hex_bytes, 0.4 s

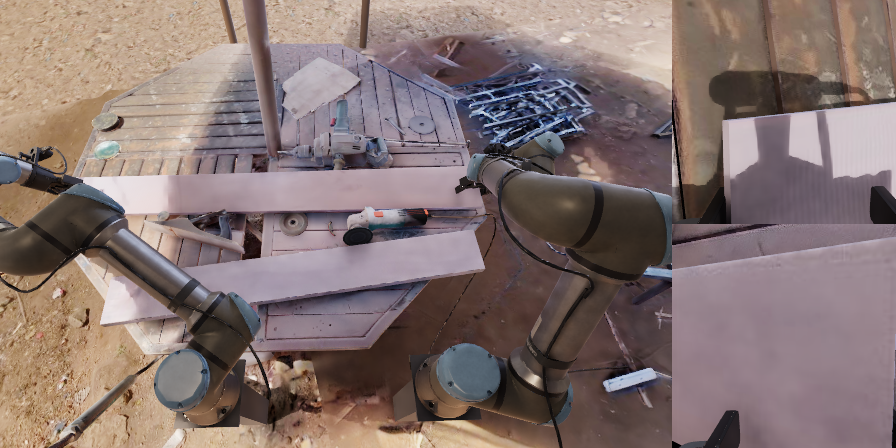R 439 985 737, -45 88 14, 89 44 12, 88. L -872 1004 755, 45 86 24, 89 -44 -11, 88. Camera 1030, 0 85 53, 100 0 0

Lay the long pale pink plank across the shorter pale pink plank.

8057FA7F680080080000C8048087EF800800800009
